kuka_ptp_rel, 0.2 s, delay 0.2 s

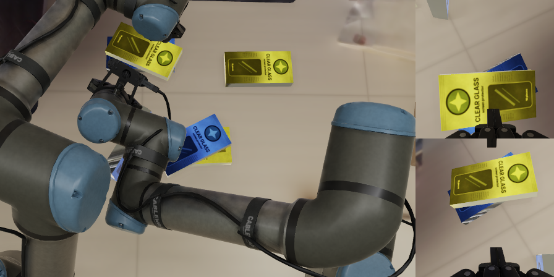R joints -16 -112 -101 -48 60 101, 431 137 140, 53 -2 -85, -43 -87 -25, 0. L joints -113 -121 -77 -79 104 181, 576 64 148, -3 28 -96, 43 87 25, 0. Camera 1 -1 1236, 28 -6 -96, -1 -100 6

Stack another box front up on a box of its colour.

R: PTP_REL {A1 -0.85, A2 -1.50, A3 1.50, A4 -1.31, A5 -0.20, A6 -1.10}
L: PTP_REL {A1 0.90, A2 -0.65, A3 0.27, A4 0.75, A5 -1.63, A6 0.84}
L: GRIP(0.0)
